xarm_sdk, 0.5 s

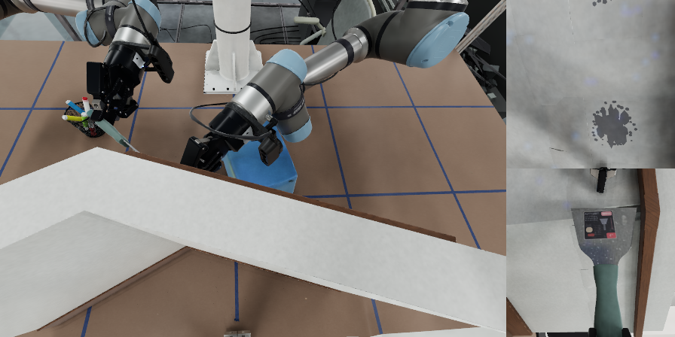R 519 -261 340, 98 -17 -9, 8 -9 99, 26. L 667 -97 340, 69 -69 -22, 15 -16 98, 1. Camera 803 9 703, -41 7 -91, 6 100 5
right.set_servo_cartesian([518.8, -261.4, 340.2, 95.3, -4.1, 80.0])
right.set_gripper_position(257)
left.set_servo_cartesian([667.1, -97.4, 339.9, 102.5, -0.2, 45.1])
left.set_gripper_position(10)

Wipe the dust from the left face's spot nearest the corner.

right.set_servo_cartesian([506.2, -227.1, 323.3, 104.2, -9.3, 79.0])
right.set_gripper_position(0)
left.set_servo_cartesian([675.8, -91.9, 341.8, 102.4, -0.2, 45.1])
left.set_gripper_position(12)
